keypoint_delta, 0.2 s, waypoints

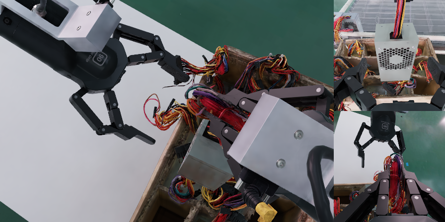R 49 407 159, -54 57 62, 51 -37 78, 16. L 8 537 201, 81 42 -41, -45 0 -89, 95. Camera 999, 0 94 35, 100 0 0

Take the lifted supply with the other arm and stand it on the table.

R499493502507490517491502491 L505501496501505503499504504
